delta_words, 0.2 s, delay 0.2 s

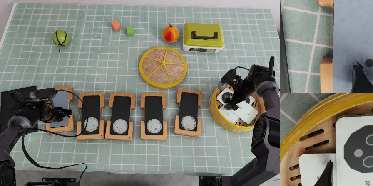R 397 827 338, 0 100 1, 70 -1 71, 90. L -325 831 267, -4 97 23, 99 1 14, 21. Camera 872, 1 91 40, 100 -1 0

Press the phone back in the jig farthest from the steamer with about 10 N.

R left 1 down 10 tipaway 0 open 1 L right 1 down 9 near 3 tipnear 1 close 1
